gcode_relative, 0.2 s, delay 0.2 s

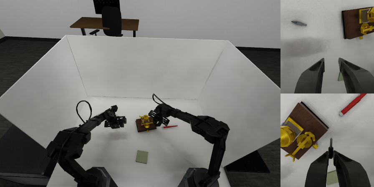R 362 -85 121, 2 1 -100, -57 -82 -2, 9. L 332 178 144, 18 -34 -92, 0 -94 35, 27. Camera -114 69 943, 70 -3 -72, -1 -100 3

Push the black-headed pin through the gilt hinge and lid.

T1 G91 G1 X0.9 Y15.5 Z0.2 A-0.4 B0.0 C8.0 S0.0
T2 G91 G1 X0.0 Y0.0 Z0.0 A0.0 B0.0 C0.0 S26.2
